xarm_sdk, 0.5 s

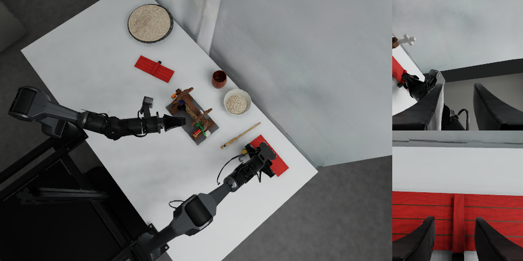R 607 -334 43, 71 -4 -70, -4 -100 1, 38. L 378 -49 298, 84 -52 -12, 0 -22 98, 28. Camera 259 -277 1132, 16 20 -97, 77 -64 0
right.set_servo_cartesian([606.8, -334.1, 42.9, 179.0, -45.6, -1.8])
right.set_gripper_position(321)
left.set_servo_cartesian([377.7, -49.1, 298.5, 97.1, -10.6, 57.0])
left.set_gripper_position(235)

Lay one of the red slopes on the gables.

right.set_servo_cartesian([606.2, -337.7, 41.8, 179.1, -44.8, -2.3])
right.set_gripper_position(323)
left.set_servo_cartesian([378.9, -51.2, 303.9, 97.0, -11.0, 56.0])
left.set_gripper_position(236)
